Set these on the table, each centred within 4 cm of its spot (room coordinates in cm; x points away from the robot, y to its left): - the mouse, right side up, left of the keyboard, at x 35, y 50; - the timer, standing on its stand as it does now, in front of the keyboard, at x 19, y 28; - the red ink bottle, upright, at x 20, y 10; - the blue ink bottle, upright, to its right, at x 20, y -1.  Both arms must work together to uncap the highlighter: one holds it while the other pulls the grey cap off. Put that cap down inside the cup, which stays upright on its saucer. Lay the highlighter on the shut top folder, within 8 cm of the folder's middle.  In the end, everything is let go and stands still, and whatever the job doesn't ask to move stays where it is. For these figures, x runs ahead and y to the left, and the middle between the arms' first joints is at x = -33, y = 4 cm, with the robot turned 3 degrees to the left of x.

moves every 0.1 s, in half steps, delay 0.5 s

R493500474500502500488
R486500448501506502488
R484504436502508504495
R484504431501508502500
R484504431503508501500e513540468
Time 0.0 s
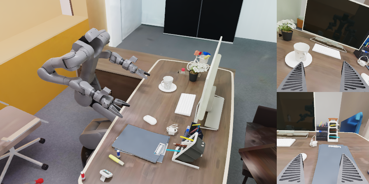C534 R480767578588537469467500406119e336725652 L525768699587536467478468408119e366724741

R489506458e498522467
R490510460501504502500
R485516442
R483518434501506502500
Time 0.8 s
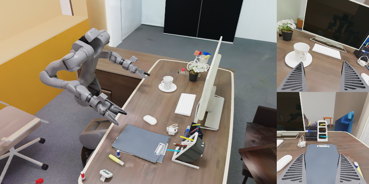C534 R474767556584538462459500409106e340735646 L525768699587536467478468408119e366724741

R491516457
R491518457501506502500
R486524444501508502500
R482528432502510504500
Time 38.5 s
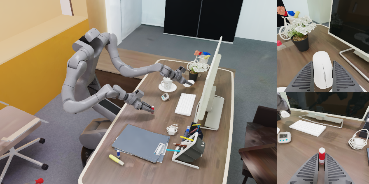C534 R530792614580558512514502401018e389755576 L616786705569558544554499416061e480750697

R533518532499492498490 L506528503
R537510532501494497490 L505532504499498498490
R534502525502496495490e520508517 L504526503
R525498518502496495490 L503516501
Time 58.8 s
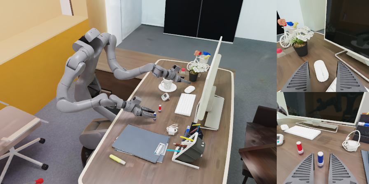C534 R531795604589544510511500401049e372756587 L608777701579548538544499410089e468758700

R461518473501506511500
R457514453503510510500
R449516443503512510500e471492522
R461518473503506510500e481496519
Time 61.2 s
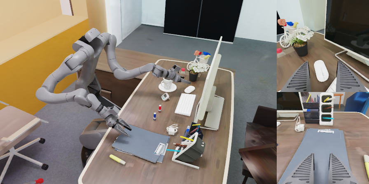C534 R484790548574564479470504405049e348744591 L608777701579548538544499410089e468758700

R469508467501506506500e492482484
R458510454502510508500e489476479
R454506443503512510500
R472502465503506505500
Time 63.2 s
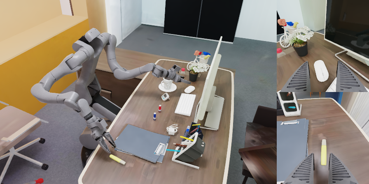C534 R460793515555576466447501415049e345734580 L608777701579548538544499410089e468758700

hold
R501496502
hold
hold
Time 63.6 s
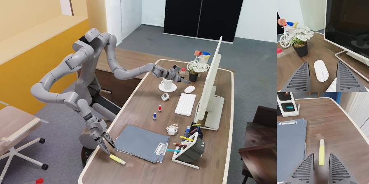C534 R459793513554577465446500416049e345733579 L608777701579548538544499410089e468758700

hold
R510516497
R516532492
R521538489
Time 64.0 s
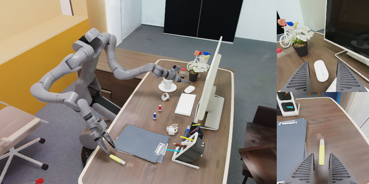C534 R458793513554577465446500416049e345732579 L608777701579548538544499410089e468758700

R520532487
R519528488
R516522492
R511512494
R509510495
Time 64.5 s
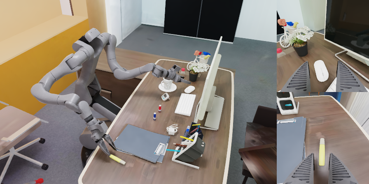C534 R460797513554577466445501416049e346733579 L608777701579548538544499410089e468758700

R509512495
R509512495
R509510495
R508510498
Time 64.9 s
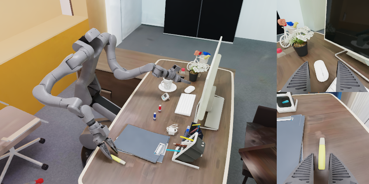C534 R463803511554577466445501416049e348734578 L608777701579548538544499410089e468758700

R507508496
R507508496
R505506497499502498460
R504502500499500498460
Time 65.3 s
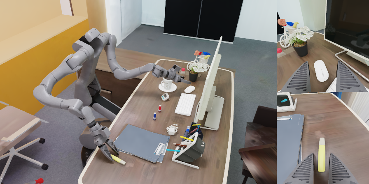C534 R464805510554577466445501416049e349735577 L608777701579548538544499410089e468758700

R502500499500500500471
R501500502500500500478
R501502502500500500478
R501502502500500500478
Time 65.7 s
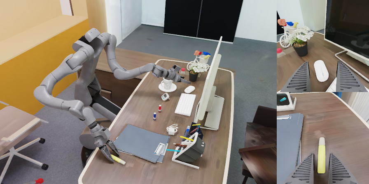C534 R465807510554577465445501416039e350735577 L608777701579548538544499410089e468758700

hold
hold
hold
hold
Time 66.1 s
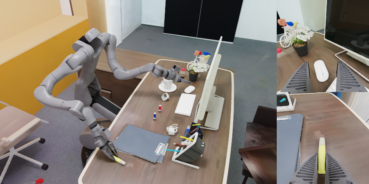C534 R465807509554577465445501417022e350735577 L608777701579548538544499410089e468758700

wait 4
R503478505500498500490 L489498488497510499460
R505456509497496499490 L475496475495518498460
R510448527495490498490 L465502469492522502473
R514454543495486498490 L462504466490524503500
R514462543496486497490 L466502470492522502500
R518474547492482498490 L463502470492524502500
R525482555488478495490 L461500460489530501500e474518554
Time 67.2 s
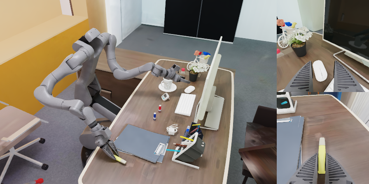C534 R467803509555575464445501416022e350735577 L607776699581548534540497408057e466759701

R525486548492482493490 L467500472492522502500e482514552
R527492551491480491490 L467502481492522502500
R534490556485474490490 L461498469489530501500
R523494544492482493490 L470500477494522501500
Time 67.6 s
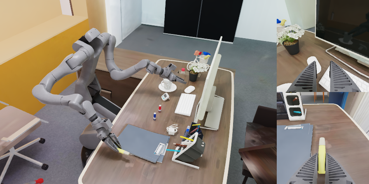C534 R471793516561572466453498412022e347733578 L601775691585550517524491403043e459762707

R523494544492482493490 L469500476492522502500
R533490555486476491490 L462498462488530502500e493502563
R525494543492482493490 L472500477494520501500e497500558
R525492543491482491490 L474502485496520502500
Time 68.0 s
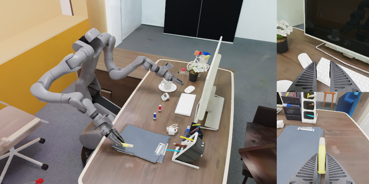C534 R477789525570565469466492406022e343731581 L594774683586551496506483402043e455765715

R533488553485474490490 L464498467489530501500
R523494540492482493490 L473500478494522501500
R522494538492482493490e498500501 L472502481494522501500
R532490551486476491490 L462496463488532502500e505480586
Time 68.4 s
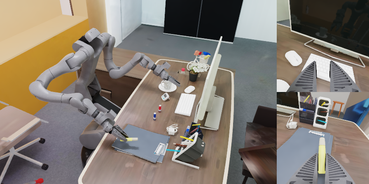C534 R483788534577559475479486403022e339728583 L588773676583551477488475404043e453766724

R541486560485472488490 L457500462488536502500e508470604
R541484560484470486490 L462502470489534501500
R541484560484470486490 L460500467488534502500
R543484559485470488490 L459500465488534502500e518448590
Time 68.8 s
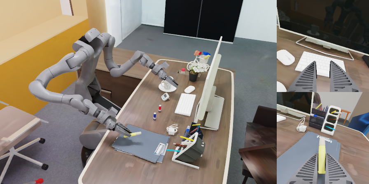C534 R488786542583552482492479403022e338727583 L582772671578549461473470409043e452765735

R543482559483470489490 L461498464488534502500e524442589
R543482559482470487490 L463502470489534501500
R542482562484468486490 L462498466488536502500
R543480561484470486490 L462498466488534502500
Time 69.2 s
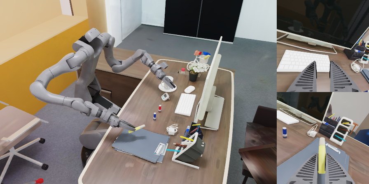C534 R496784554590544493508468406022e339727582 L573771661564545437451461422043e454759751

R545480560482470487490 L466494466487534500500
R544480558482470487490 L465492464487534500500
R528484532489482492490e528514485 L487494484493518499500
R529482534489482492490e531516486 L486492482492518498500
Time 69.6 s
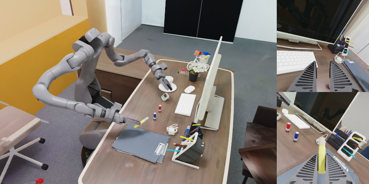C534 R504781566593536508524456414022e344728577 L564769651544538419434452442043e459750765

R535484549485476490490 L466492466488528499500
R529484534488482490490 L484492479493518499500
R531480533488482490490 L486488478492518498500
R533486546488478490490 L469490467488526499500
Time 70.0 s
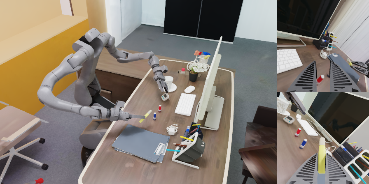C534 R512778578593530523536444425022e351729570 L555769643522530407424446464043e466743768

R532480535488482490490 L482490475491520500500
R529478525488486490490 L491488480492516498500
R524486528492486493490 L483490477492516498500
R522486525493488495490 L487490480495514498500
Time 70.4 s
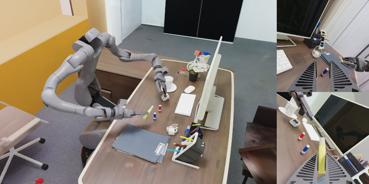C534 R518777586591527533542437435022e358732567 L549768638507524403420444480043e473740767

R521486518493490495490 L489492483495512498500
R513492511495492496490e517516502 L494492489497506499500
R511492508495494496490e514516504 L495494491497506499500
R509494509 L493498490497506499500
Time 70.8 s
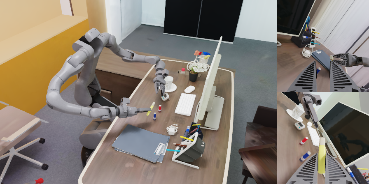C534 R523775594587525542546430445022e365734564 L543767632492517402418443496043e480738763

R507496510497496499490 L495498491497504499500
R506498511497496499490 L494498494497504499500e514486497
R508498507496496497490 L494500494497506499500e517484498
R506498508 L501496497
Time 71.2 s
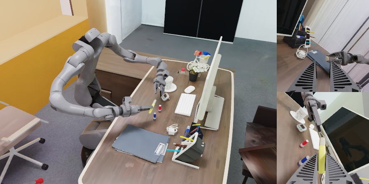C534 R526773598585524546547427451022e370736563 L540766629485515402418443504043e484738759

R506496506499496498490 L498494496497504499500
R503500505 L498496496
hold
hold
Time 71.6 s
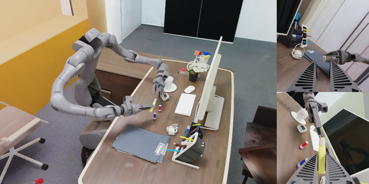C534 R527773600584524548548425454022e372737563 L537766627481513403419443508043e486737758

hold
hold
hold
hold
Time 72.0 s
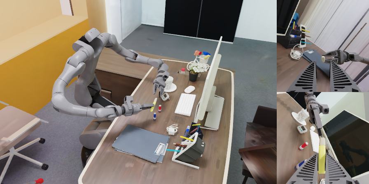C534 R528772601584523549548424455022e373738563 L537765626479511403419443511043e488736757

hold
L493504483
L488506465502500499500
L489506458
L488506461
L489508463
L490508464
L495504478502500499460
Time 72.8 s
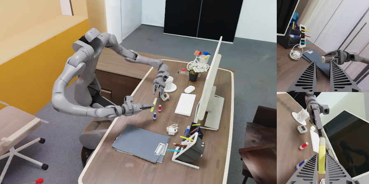C534 R528772601584523550548424455022e374738563 L537766624479512403418443511043e488736756

L499502494502500499460
L500500500503498501480
L500500500501498502486
L500500500500500500486
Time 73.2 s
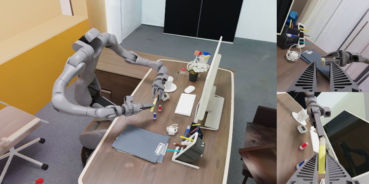C534 R528772601584523550548424455022e374738563 L534767616479512403418443511043e488738753

L500500500500500500486
hold
hold
R499502494 L502498508
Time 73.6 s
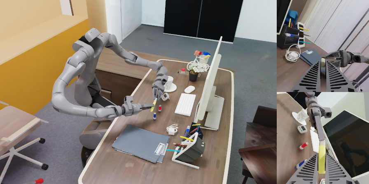C534 R528772601584523550548424455022e374738563 L534767614479513403418444510015e489739752

R497502490 L506494515
R495506482 L509492522
R494506480 L509492525
R494504485 L505494518e505484513
R496502493 L505494513e507484512
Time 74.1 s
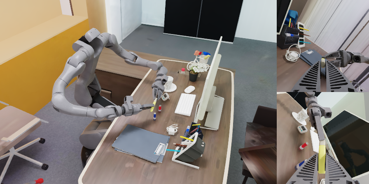C534 R528772601584523550548424455022e374738563 L534767615479513403418444510015e489739752

R499500494 L507494514
R500498496 L507494512
R500496496 L506492511
R501496497 L506492511
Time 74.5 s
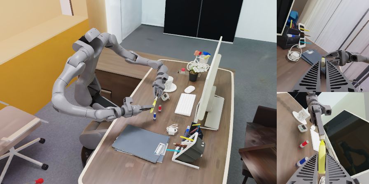C534 R527773599583524550548424456022e373738563 L535766618479514403418444510015e489737754

R501496497 L506492511
R501496497 L505492509
R501496497 L503494505
R501496497 L501496502
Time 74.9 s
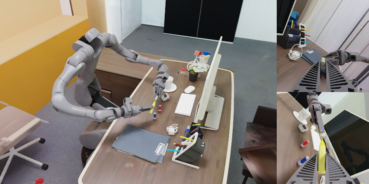C534 R527774598583524550548424456022e373738563 L536766620479514403418444510015e489735755

R501496497 L501496502
L501496502
hold
hold
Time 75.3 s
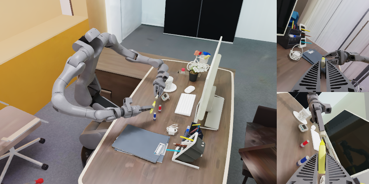C534 R527774598583524550548424456022e373738563 L537765622479514403418444510015e489735756

hold
hold
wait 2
R495504487503506505490 L505500518504506495490
R490508473507512510490 L512502535510510490490
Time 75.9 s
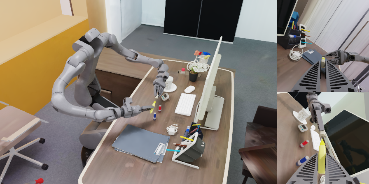C534 R527774598584524550548424455022e373737563 L537765622479514403418444510015e489734756

R482526457512522519490 L525504555517514480490
R477532449515528524490 L528506566519520476490
R479534468509518518490 L526500545511512483490
R477538469509518518490e472498515 L530494543511512483490e530440505
R481528451514526522490e466496518 L522506559518518479490e536424504
R480530467510518519490 L533488546512510480490
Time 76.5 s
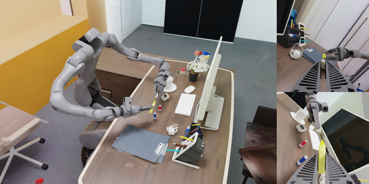C534 R526772595585524546548428450022e370736562 L537765627475519405416447512015e492730757

R477534469510518519490 L532490547514512479490
R476528451516526521490 L523506560519520476490
R471536445519530526490 L550480573517520468490
R470538448519530526490 L557470574518520466490
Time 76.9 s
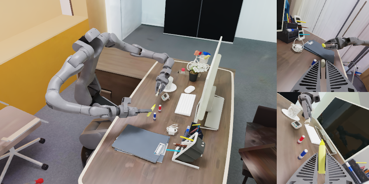C534 R523774587589530536546438437022e364732564 L539768637466532412412455518015e499720757

R470536448517530527490 L560466575519522463490e532352458
R469534446517530527490 L560464575520526460490e526356446
R469532446516530526490 L561464576521528459490e518366441
R471530445518530525490 L561464576521530459490e510382443
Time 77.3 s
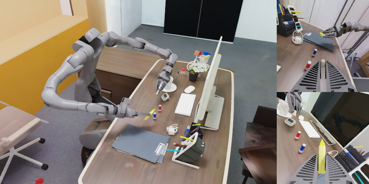C534 R520776579589537526543451424022e359731566 L540772648459546421410463524015e505703756

R473526444518530525490 L557464574521530459490e500404457
R475522443516530526490 L552466563521528462490
R473520444515528524490 L536484560520526469490
R474518442515528524490 L527496560520524474490
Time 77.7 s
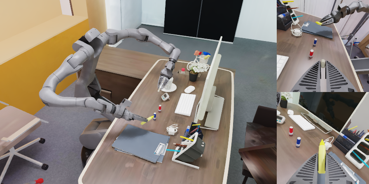C534 R514781570586550514533468411022e358731567 L545774662458562434409473533015e511682749

R472524438517530523490e553526490 L525500564520524474490
R473524435515530524490e556522486 L527500563522524473490
R476542450513522520490 L529498564520524474490
R481554456507516514490 L529498564520524474490
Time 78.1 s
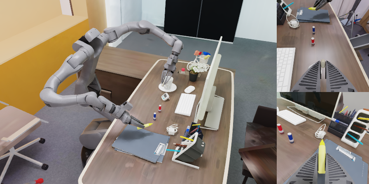C534 R509785560578562504517485403022e362733566 L554771677464580452412488547015e512666742

R484554474505508509490 L528500566520522474490e480456506
R488548490e490492498 L527498565518522475490e478454505
R495528496e489488497 L522488533510516481490
R496522497 L521490532509514484490
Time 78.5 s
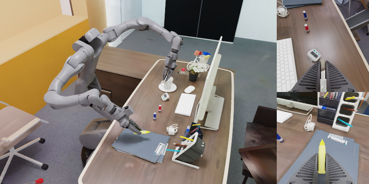C534 R504790549568573498499498400022e370737564 L558772691473592472420495560015e509659743

R497524499 L525500555517518480490
R498518496 L524500553515518481490
R499508498 L519496540509514484490
R499504498500500500524 L510498519504508491490e490484503
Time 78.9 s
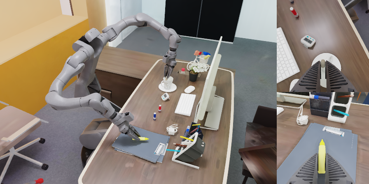C534 R502798545565576497494501400022e371737563 L563773704485598488429498571015e506652745

R499504498500500500524 L505498502e496490493
R499504498498500501521 L504496495
R499504498 L504498498
R497504499
